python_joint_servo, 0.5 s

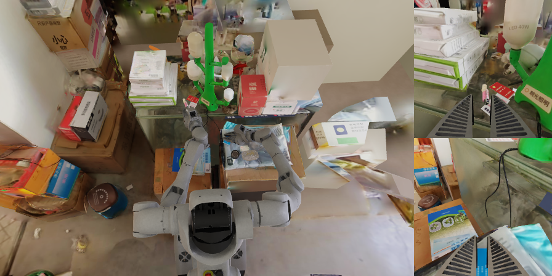R joints -29 -37 -28 -73 11 -19 51, 602 -143 -91, 39 63 -67, 85 -52 0, 18. L joints 36 -8 24 -97 -19 41 50, 713 92 95, 88 22 -43, 25 -97 1, 32. Camera -139 20 1303, 47 -3 -88, -6 -100 -1
right.servo_j([-0.498, -0.651, -0.491, -1.275, 0.191, -0.324, 0.886])
right.gripper.move(0.018)
left.servo_j([0.628, -0.143, 0.414, -1.692, -0.333, 0.715, 0.878])
left.gripper.move(0.032)

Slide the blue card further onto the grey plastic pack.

right.servo_j([-0.498, -0.651, -0.492, -1.270, 0.190, -0.321, 0.886])
left.servo_j([0.657, -0.162, 0.409, -1.740, -0.304, 0.748, 0.879])
left.gripper.move(0.034)
